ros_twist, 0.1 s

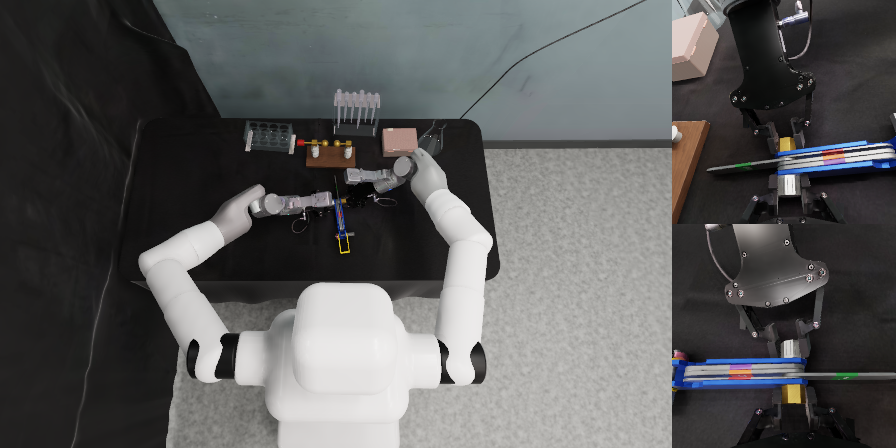R 501 -30 23, -12 71 -70, 99 16 -1, 21. L 488 26 29, 31 -72 -62, -94 -16 -29, 21. Camera -6 10 1245, 33 -1 -94, 2 -100 1

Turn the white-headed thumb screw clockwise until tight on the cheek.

right_twist: {linear: {x: 0.000, y: 0.000, z: 0.000}, angular: {x: 0.00, y: 0.00, z: 0.00}}
right_gripper: {position: 0.000}
left_twist: {linear: {x: -0.004, y: -0.003, z: -0.001}, angular: {x: 0.00, y: 0.06, z: -0.02}}
left_gripper: {position: 0.011}
